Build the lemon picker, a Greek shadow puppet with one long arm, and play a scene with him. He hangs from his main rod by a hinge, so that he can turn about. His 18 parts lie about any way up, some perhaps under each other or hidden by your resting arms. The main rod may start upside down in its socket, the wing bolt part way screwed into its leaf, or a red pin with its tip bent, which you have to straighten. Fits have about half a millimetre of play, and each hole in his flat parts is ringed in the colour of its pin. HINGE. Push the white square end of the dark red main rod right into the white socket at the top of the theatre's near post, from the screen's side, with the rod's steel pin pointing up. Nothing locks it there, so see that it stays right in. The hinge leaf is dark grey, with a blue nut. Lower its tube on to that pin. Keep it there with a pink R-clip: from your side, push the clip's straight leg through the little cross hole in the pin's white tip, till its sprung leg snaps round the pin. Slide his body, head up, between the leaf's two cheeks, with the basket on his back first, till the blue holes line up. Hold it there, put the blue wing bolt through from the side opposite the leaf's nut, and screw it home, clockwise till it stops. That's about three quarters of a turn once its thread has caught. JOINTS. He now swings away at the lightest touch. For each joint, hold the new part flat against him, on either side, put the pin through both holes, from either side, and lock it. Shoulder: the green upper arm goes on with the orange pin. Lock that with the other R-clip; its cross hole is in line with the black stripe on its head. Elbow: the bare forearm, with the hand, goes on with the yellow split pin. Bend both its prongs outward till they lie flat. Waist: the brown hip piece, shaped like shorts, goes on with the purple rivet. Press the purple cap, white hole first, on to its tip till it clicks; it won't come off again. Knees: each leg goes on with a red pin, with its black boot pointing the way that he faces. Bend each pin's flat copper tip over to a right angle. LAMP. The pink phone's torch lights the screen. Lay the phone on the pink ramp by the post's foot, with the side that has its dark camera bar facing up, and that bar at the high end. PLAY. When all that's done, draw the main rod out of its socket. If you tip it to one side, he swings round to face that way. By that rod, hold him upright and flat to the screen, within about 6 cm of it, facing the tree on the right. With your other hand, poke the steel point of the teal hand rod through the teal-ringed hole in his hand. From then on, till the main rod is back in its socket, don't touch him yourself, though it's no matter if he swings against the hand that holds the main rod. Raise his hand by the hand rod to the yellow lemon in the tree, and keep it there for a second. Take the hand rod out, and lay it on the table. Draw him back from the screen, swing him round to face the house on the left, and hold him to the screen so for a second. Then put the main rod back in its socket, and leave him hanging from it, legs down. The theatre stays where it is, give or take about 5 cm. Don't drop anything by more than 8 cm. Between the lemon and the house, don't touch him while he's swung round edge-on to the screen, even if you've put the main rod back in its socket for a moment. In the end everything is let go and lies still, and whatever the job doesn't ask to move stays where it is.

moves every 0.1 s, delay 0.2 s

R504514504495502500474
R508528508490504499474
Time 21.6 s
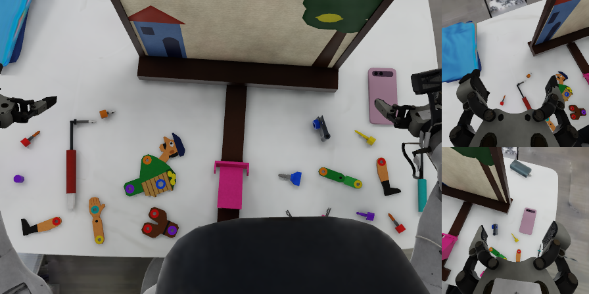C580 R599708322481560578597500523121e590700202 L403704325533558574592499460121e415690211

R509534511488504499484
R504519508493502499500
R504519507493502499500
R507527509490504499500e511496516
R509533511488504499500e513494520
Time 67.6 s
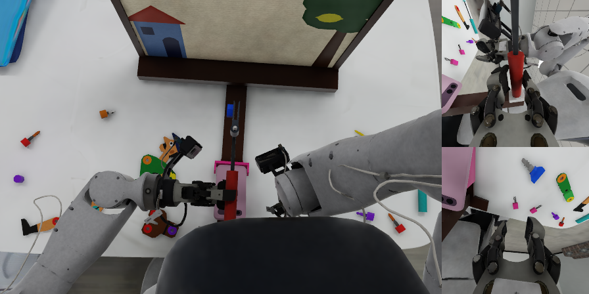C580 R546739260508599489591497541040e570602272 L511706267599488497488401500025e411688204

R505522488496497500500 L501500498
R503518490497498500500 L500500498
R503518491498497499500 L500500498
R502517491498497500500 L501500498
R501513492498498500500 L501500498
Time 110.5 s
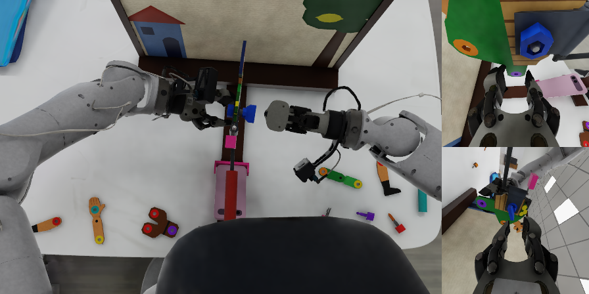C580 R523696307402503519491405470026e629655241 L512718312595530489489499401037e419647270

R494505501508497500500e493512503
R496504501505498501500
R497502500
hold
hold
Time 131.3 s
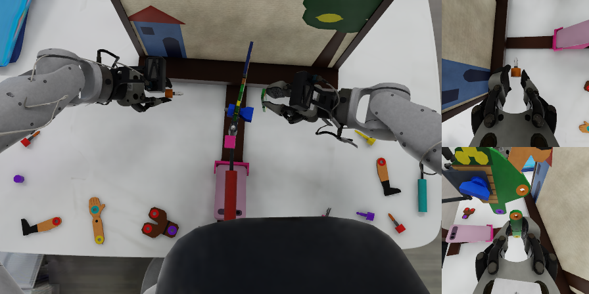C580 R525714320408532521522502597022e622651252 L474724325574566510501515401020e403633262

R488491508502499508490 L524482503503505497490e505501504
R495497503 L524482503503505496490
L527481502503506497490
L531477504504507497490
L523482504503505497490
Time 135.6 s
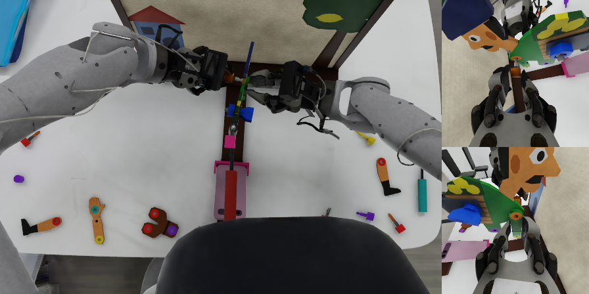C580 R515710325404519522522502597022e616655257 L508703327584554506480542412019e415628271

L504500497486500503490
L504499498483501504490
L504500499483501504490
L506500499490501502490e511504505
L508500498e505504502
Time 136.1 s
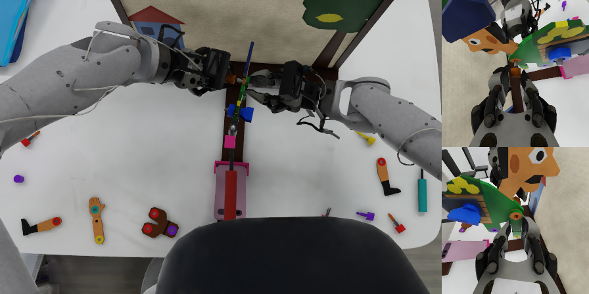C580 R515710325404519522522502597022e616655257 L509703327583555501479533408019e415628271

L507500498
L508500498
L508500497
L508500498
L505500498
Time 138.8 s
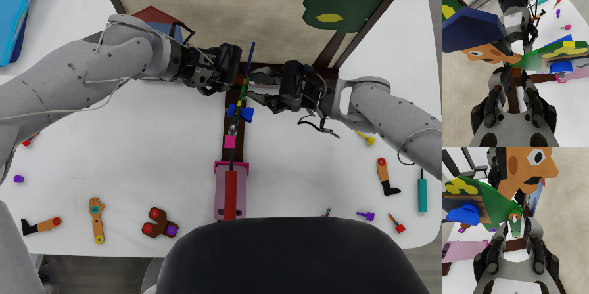C580 R516710325404519522523502597034e616655257 L514704326583556497478528406019e419629273

R528517480505491489505
R519513487503494492500
R517513486503493492500
R519518479505490489500
R515514486504494493500
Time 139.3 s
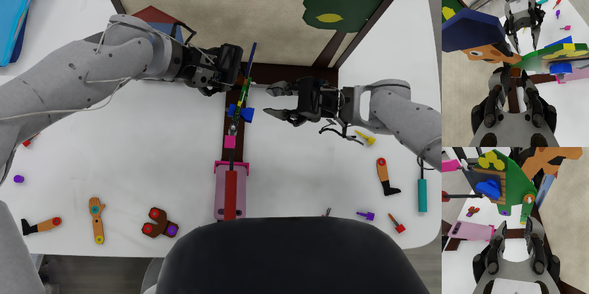C580 R526713316404527511510495599038e621652253 L514703326583556497478528406019e419629273

R515513486504493493500
R519519479505490489500
R516513486503494492500
R515513486503493492500
R518518479505489489500
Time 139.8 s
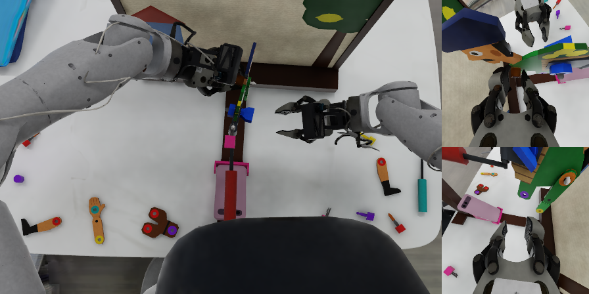C580 R533721306409542497491487599038e624649251 L514703326583556497478528406019e419629273

R514513485504493493500
R514512485504493493500
R519518479505490489500e504487499
R515513485503494492500e502488501
R515512486504493492500
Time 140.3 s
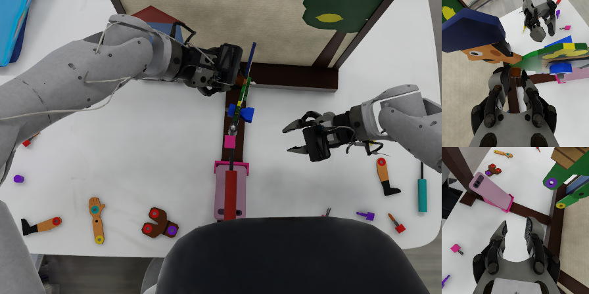C580 R540728296418555486472482594038e625647250 L514703326583556497478528406019e419629273

R519517480506489490500
R514513485504493493500
R514513485504494493500
R519518480506490489500
R514513484503493492500
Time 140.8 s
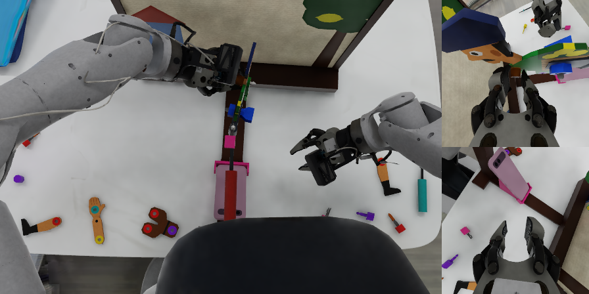C580 R546734287428566479457481588038e627643250 L514703326583556497478528406019e419629273

R513512485503493493500e501491501
R519518480506490489500e501490500
R514513484504492492500
R512511484503492493500
R518517480505490490500
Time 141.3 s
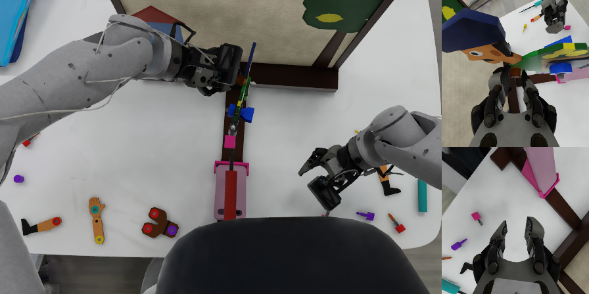C580 R554742277446580474438482576038e628639249 L514703326583556497478528406019e419629273

R513513483503493493500
R513513483504493492500
R519517480506489489500
R513512482503492493500e498494503
R512511485503494494500e497494505
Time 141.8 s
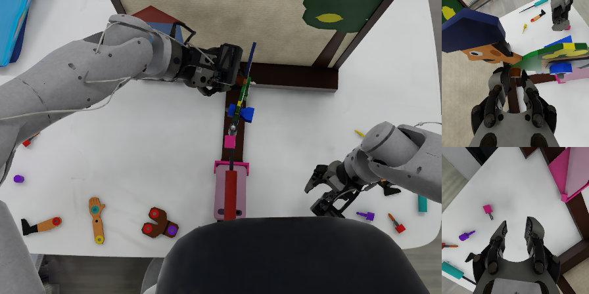C580 R560748270461588474426486565038e628638248 L514703326583556497478528406019e419629273

R514513485505492492500
R513513482503492492500
R508508490501496495500
R506507492501497496500
R508508491502496496500
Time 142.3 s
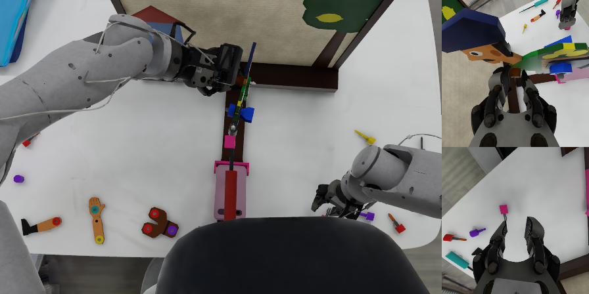C580 R566755260478594475415494552038e628637250 L514703326583556497478528406019e419629273

R507508489502496496500e495495507
R507507492501497497500e494494509
R506504496501496497500
R506505497502497497500
R506505496502498497500
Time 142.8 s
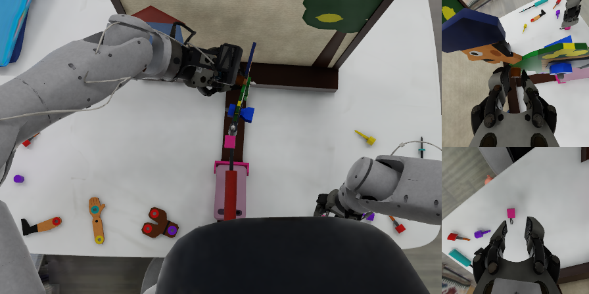C580 R569758256485596476411497546038e626636252 L514703326583556497478528406019e419629273

R506505494501498497500
R505504495e494496507
R503503497e495495507
R503501501
R502501502
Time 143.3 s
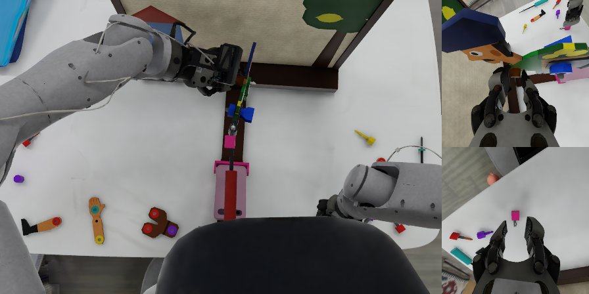C580 R571759253489597477409500542038e625636253 L514703326583556497478528406019e419629273

R502501502
R502501502
R502502502
R502501502
R502501501
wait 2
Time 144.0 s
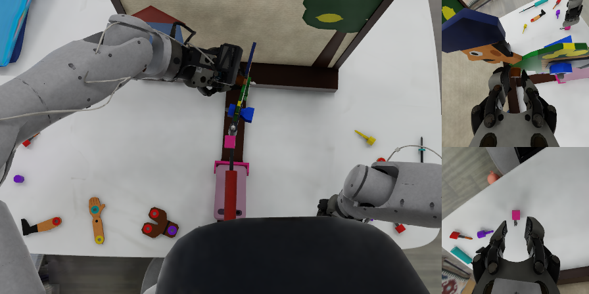C580 R571759254490597478409500542038e624635254 L514703326583556497478528406019e419629273

hold
R500507499
R499513498
R499514497
R498512498
R498507499
R499505499500501500500
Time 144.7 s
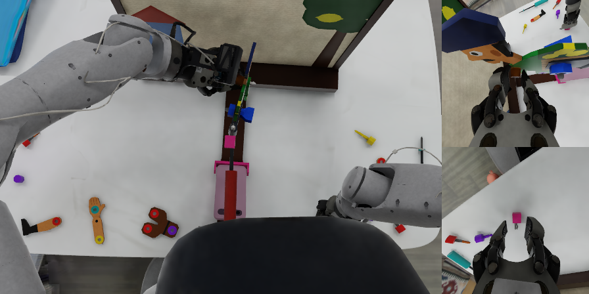C580 R571764253490597478410500543038e623638255 L514703326583556497478528406019e419629273

R499506499
R499507499
R498507499e494503506
R498505500
R500504499
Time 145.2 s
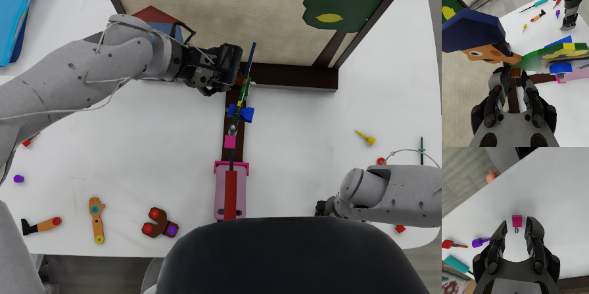C580 R571767253490597478410500544038e621640256 L514703326583556497478528406019e419629273

R500503499
R500502499500500500461
R500501499500500500461
R500499499500499500475
R500499499500499500481
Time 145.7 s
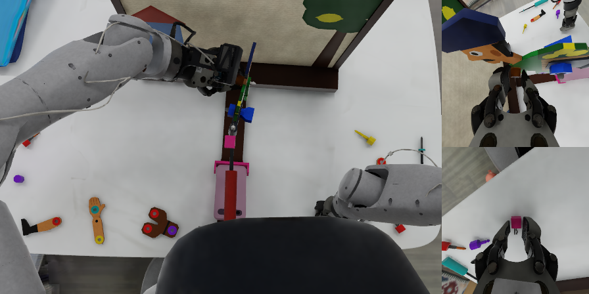C580 R571768253490597478410500544022e620640257 L514703326583556497478528406019e419629273

R500499499500500500481
R500499499500500500481
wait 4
R499485500
R499470500
R490472508498508503490
R483480513495516505490
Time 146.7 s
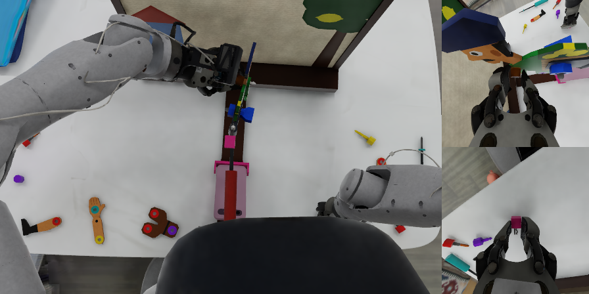C580 R571764253490597478410501543019e621639257 L514703326583556497478528406019e419629273

R481485517494517505490
R481488518494517505490e498497502
R481489518494518505490e497498504
R481488519494517505490
R480487519494516506490
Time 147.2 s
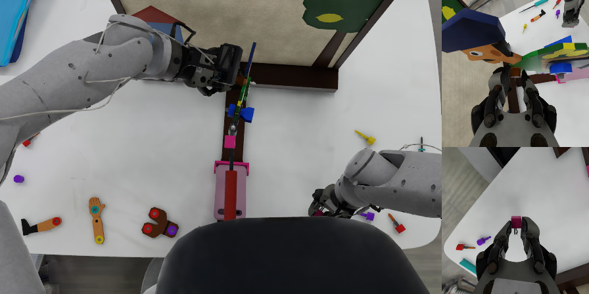C580 R563755258476593472425500566019e624635254 L514703326583556497478528406019e419629273

R481487518493516506490
R482487517492516506490
R483487518492517506490
R483487519492516506490
R483486519492516506490e495497506
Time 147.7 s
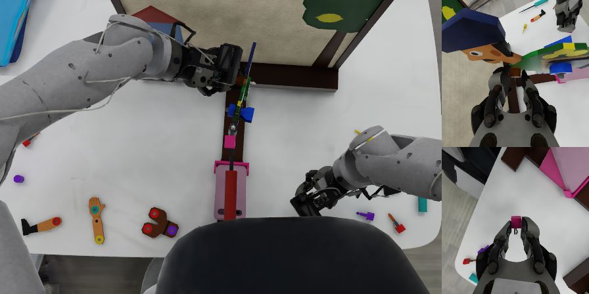C580 R552748266458585470448504586019e623635255 L514703326583556497478528406019e419629273

R483485519492516506490e494496506
R485485519492515506490
R485485520491515506490
R484484521491515507490
R485484521491515507490
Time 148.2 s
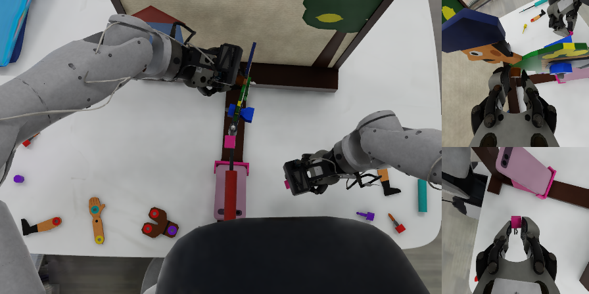C580 R543740275440575472475515596019e622634256 L514703326583556497478528406019e419629273

R486484520491515507490
R486485520491514507490
R486485521490514508490e494499506
R487484522490514508490e493499507
R489485521491513507490
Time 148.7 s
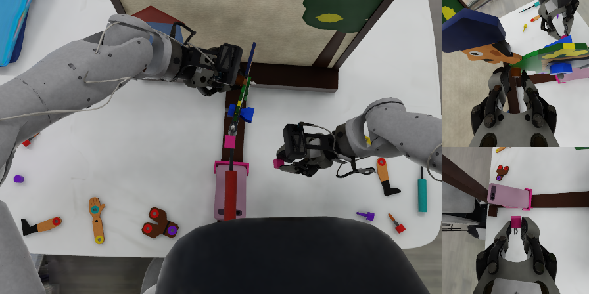C580 R535731285423561479499531595019e621635257 L514703326583556497478528406019e419629273

R490484522491513508490
R490485522490513508490
R490486522489513508490
R490485521490512509490
R491486522490512509490
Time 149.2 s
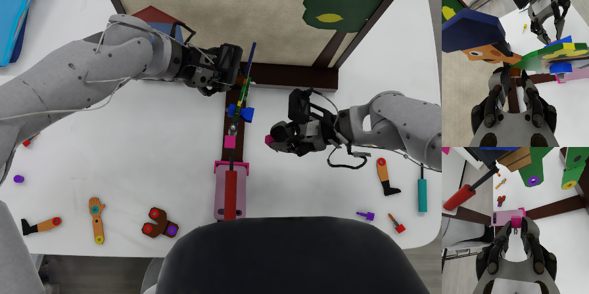C580 R529721297411545491516550585019e619635260 L514703326583556497478528406019e419629273

R492487522489513509490
R493488522490512509490e499510499
R493488521490512510490e501513498
R494486524489513511490
R495488523489512510490
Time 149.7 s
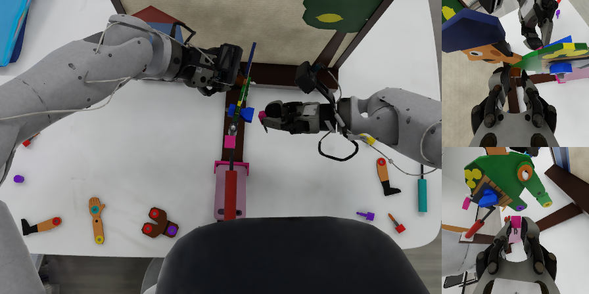C580 R524714307405530503524567570019e617637261 L514703326583556497478528406019e419629273

R495489523490511510490
R495489522490511511490e500517496
R496490523490511511490e502521494
R498490524490512512490
R500494518495509507490
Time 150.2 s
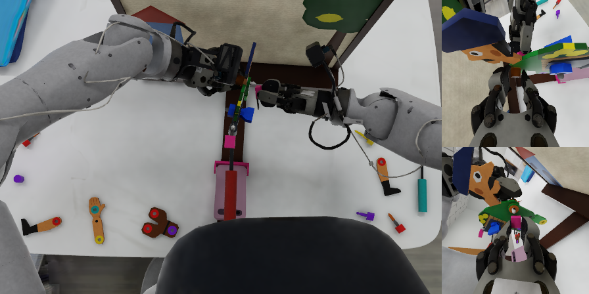C580 R521706320403512522522585548019e616643261 L514703326583556497478528406019e419629273

R502490523497509507490 L502501498
R503487529495511509490e500514495 L502501497
R504485533495512509490e501516494 L503501497
R506484532498512507490 L504500497
R507483534499511506490 L505500497
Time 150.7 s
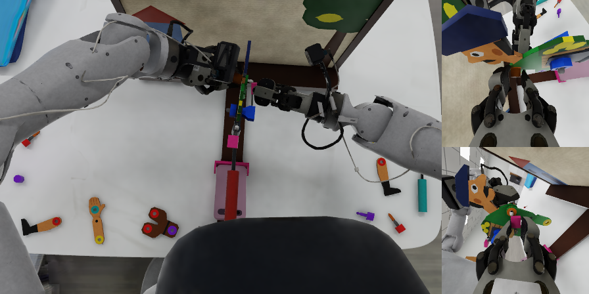C580 R519706321404505527515592535019e616649259 L513703327583556498479527406019e419629273

R507483537499512506490 L505500497
R507482540499512507490 L505501497
R507481542498512507490e496512499 L504501497
R507481545498512507490e495513499 L504501497
R508480547499512507490 L505501496
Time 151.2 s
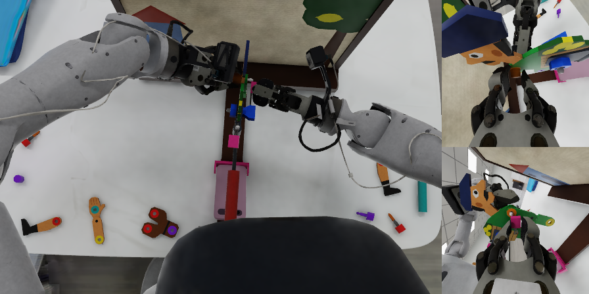C580 R518706322406501534510596527019e617653257 L513703327583556498479527406020e419629273

R507481547500511506490 L504502496
R505486528502507503490 L505506484496504501480
R499496504 L504503491498502500480
R498499500 L504502492499502500480
R498499500 L504502492
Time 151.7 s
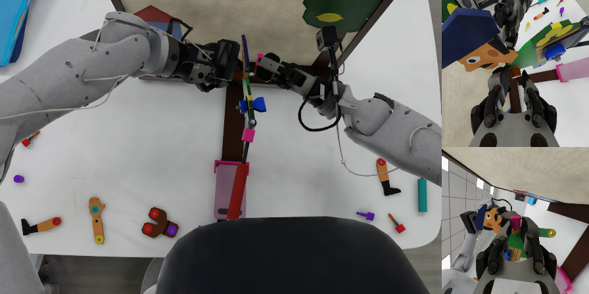C580 R521700336411495546507597524020e616656256 L513703328583556500480529406021e419629273

R498499500 L504502492
R498499500 L504501491
L504501491
L505501492
L505501492
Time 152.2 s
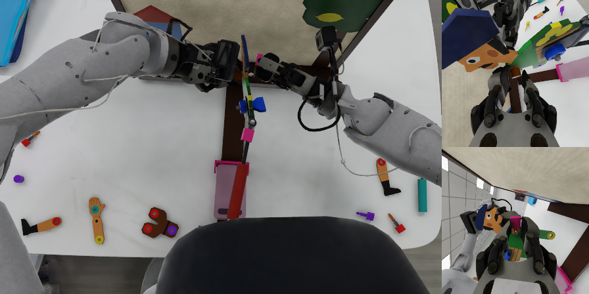C580 R521700336411495546507597524020e616656257 L512703328582557500480529407021e419629273

L505501492
L505501492
L505501492
L505501491
L505501491
R497500503 L506501492
R494500507499501500490 L506501492
R494499506 L506501491
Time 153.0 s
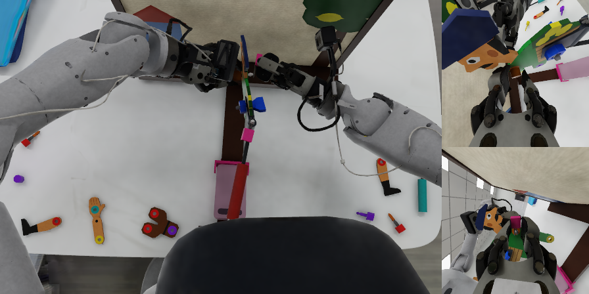C580 R520700336411495546507597524020e616656257 L512703328582557500480529407021e419629273

R495499504500501499490 L507500491
R499503500 L506500492
R500503497e503507494 L506500491
R501504495e504508492 L505500491
R501505493 L505499491
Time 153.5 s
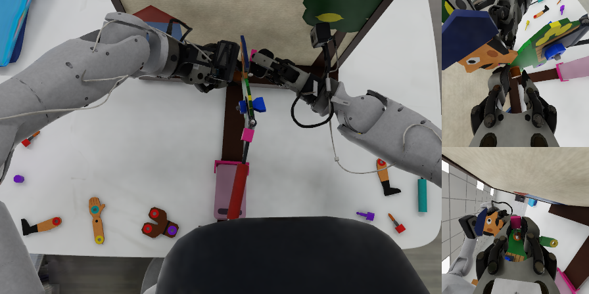C580 R518699338412495547507597524019e614656258 L512704328582557500480529407021e419629273

R500506492 L506499492
R500507491 L506500492
R499508489 L505500492
R498509487 L505500492
R498509488498498499490e503506494 L505500492
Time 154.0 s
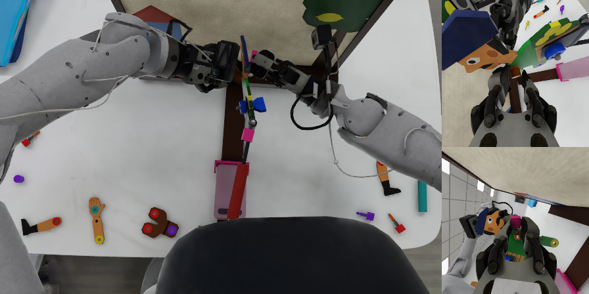C580 R518699337413494549507597524019e615658256 L512703328582557500480529407021e419629273

R498510489498497498490e502506494 L505500492
R498511489498497498490 L505500492
R498511490499497498490 L505500492
R497511490499497498490 L505500492
R498511490498497498490 L505500492
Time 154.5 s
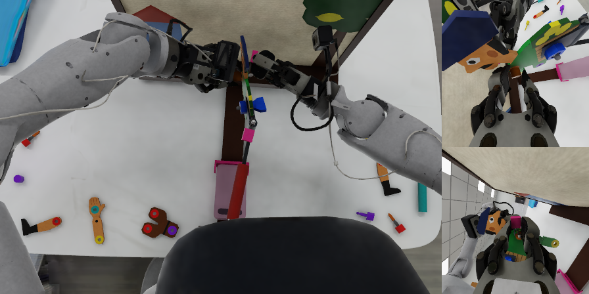C580 R518698337413494549507597524019e616659255 L512704328582557500479529407021e419629273

R498511490498497498490 L505500492
R497511490499497498490 L505500492
R498511490499497498490 L505500492
R498511490498498498490 L505500492
R498511490498498498490 L505500492
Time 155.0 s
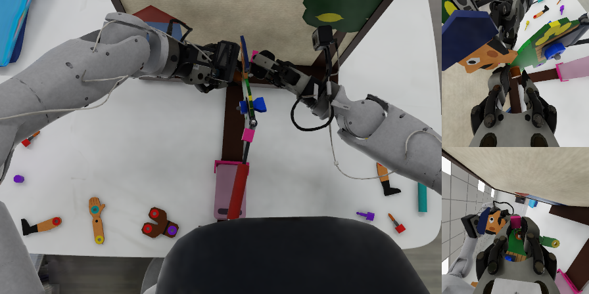C580 R518698337413494549507597524019e616659255 L512704328582557500479529407021e419629273

R497511490499497498490 L505500492
R497511490499497498490 L505500492
R498511490498497498490 L505500492
R498511493498497498490 L505500492
R499510496499497498490 L505500492
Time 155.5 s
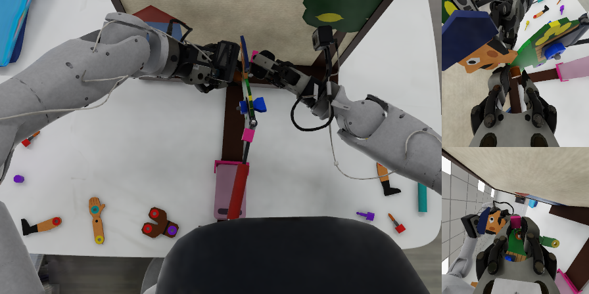C580 R518698337413494549507597525019e616659255 L512704328582557500479529407021e419629273

R499509496499498498490 L505500492
R500509498499498498490 L505499492
R501508501499498498490 L506499492
R501507500 L506499492
R502506502 L506499492
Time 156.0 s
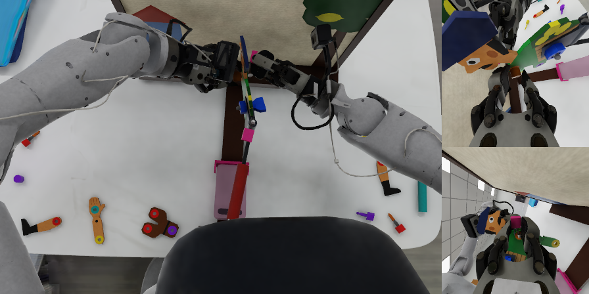C580 R518699337412494548506597525019e615659255 L512704328582557500479529407021e419629273

R503504505e499505498 L506499492
R503504504500500498490e500505497 L506499492
R503504502 L506499492
R503505500 L506499492
R503505500 L506499492
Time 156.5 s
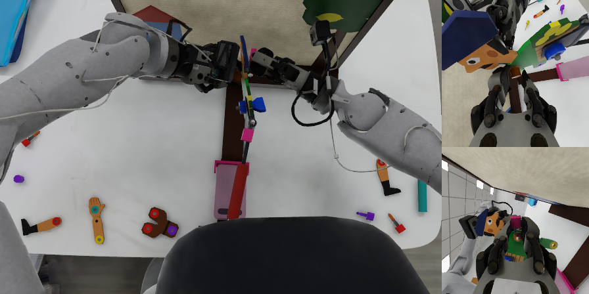C580 R517699338411495546507597525019e614661255 L512704328582557500480529407021e419629273

R503505500 L506499492
R503505500 L506499492
R502504500 L506499492
R502503500 L506499492
R502502500 L505500492
L505500492
L505500492
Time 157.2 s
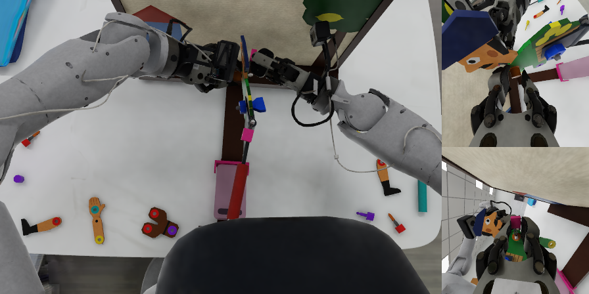C580 R518700338411496546508597524019e614661255 L512704328582557500480529407021e419629273

L505500492
L505500492
L505500492
R501500502499500499490 L505500492
R501501504499501498490 L505500492
R501499503 L505500492
R500498500 L505500492
R499499497 L505500492
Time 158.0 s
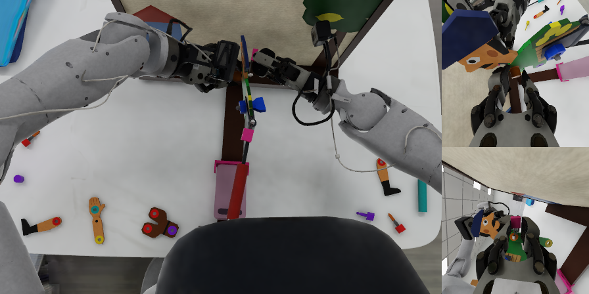C580 R518701339412498547510597523019e614661255 L512703328582557500480529407021e419629273

R498499496 L505500492
R498500495 L505500492
R498500494 L505500492
R497501493 L505500492
R496502491 L505500492
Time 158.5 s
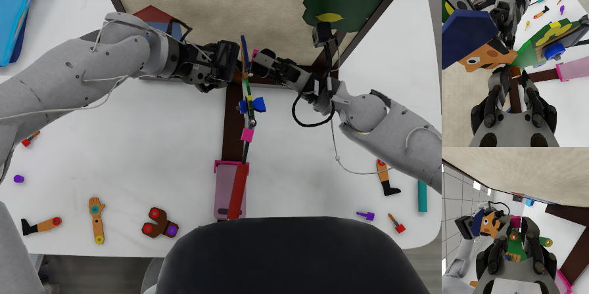C580 R519701338412498548511597523019e615660254 L512703328582557500480529407021e419629273

R495504489 L505500492
R494504488 L504501492
R494504488 L504501492
R493504489e501505496 L504500492
R493504490e501505496 L504500492
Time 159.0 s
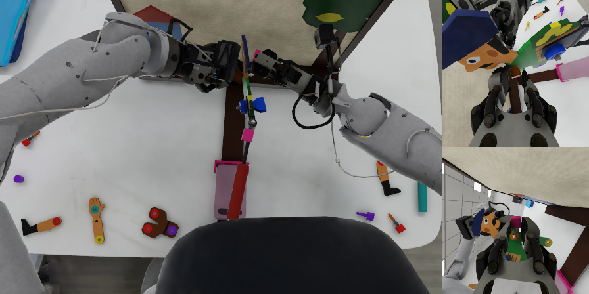C580 R520701338413498550511597524019e616660254 L513703328582557500480529407021e419629273

R493503490 L505500492
R493503490 L505500492
R492503490 L505500492
R492503490 L505500492
R492503490 L505500492
R492503490 L505500492
R492503490 L505500492
R492503490 L505500492
R492503490 L505500492
R492503490 L505500492
R493502493499496499490 L505500492
R493501496500494499490 L505500492
R493501496500495499490 L505500492
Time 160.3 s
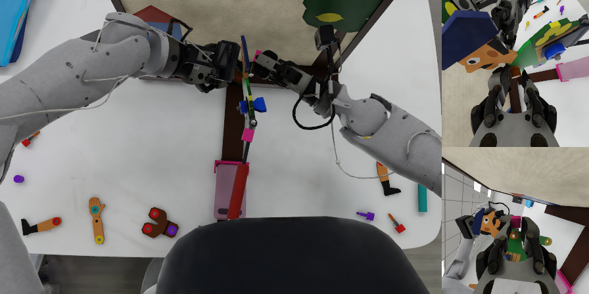C580 R520701338413498550511597524019e616661253 L513703328582557500479529407021e419629273

R494500498500495500490 L505500492
R496499501500495500490 L505500492
R498499504 L505500492
R499497506501498499490 L505500492
R500496506501496499490 L505500492
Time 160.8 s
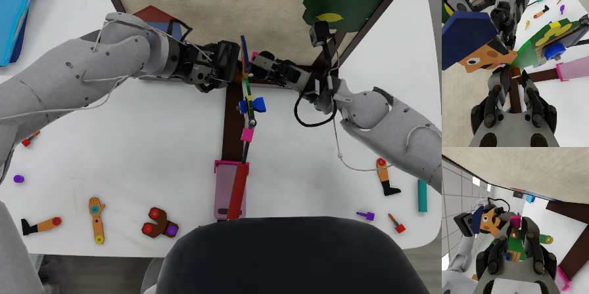C580 R518702337410499543510597524019e615661254 L512704328582557500480529407021e419629273

R500496506 L505499492
R499496504 L505500492
R498496502 L505500492
R499496502 L505500492
R499496502 L505500492
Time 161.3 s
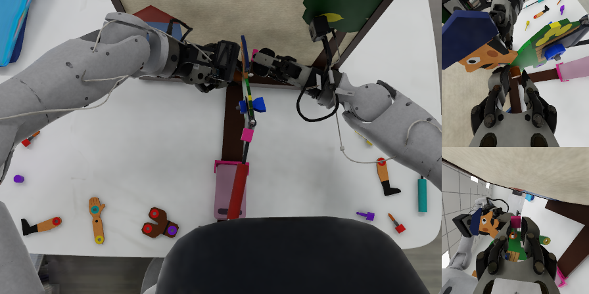C580 R518702338408500540511596524019e613661256 L512703328582557500480529407021e419629273

R499496502 L505500492
R499496502 L505500492
R499496502 L505500491
R499496502 L505500492
R499496502 L505500492
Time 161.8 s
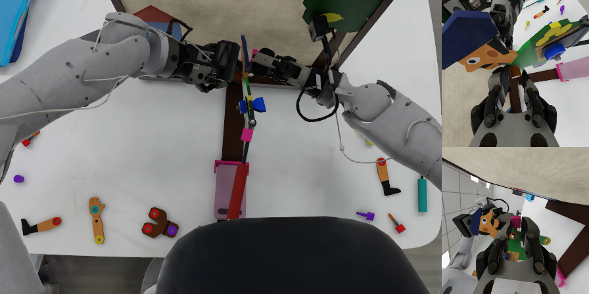C580 R518702338408500539510596524019e613661256 L512703328582557500480529407021e419629273

R499496502 L505500491
R500496502 L505500491
R500496502 L505500492
R499497502 L505500492
R500495503 L505500491
R502493504501500501490 L505500491
R502493504 L505500492
R502494504 L505500492
R501494503 L505500491
R501495501 L505500491
R500496499 L505500492
R500498497 L505500492
